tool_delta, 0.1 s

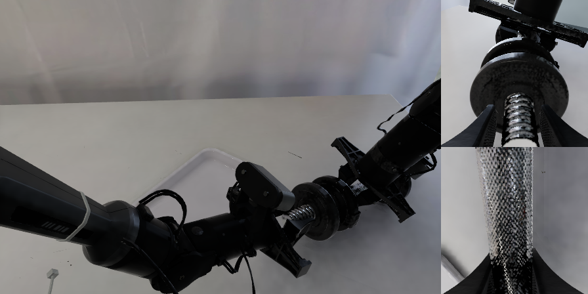R 214 408 368, -31 94 15, 45 29 -85, 25. L 106 369 300, 81 32 49, 52 0 -85, 37. Camera 462, -2 61 79, 100 4 0

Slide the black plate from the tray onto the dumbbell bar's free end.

R499500498500499502475 L493500521499494501499
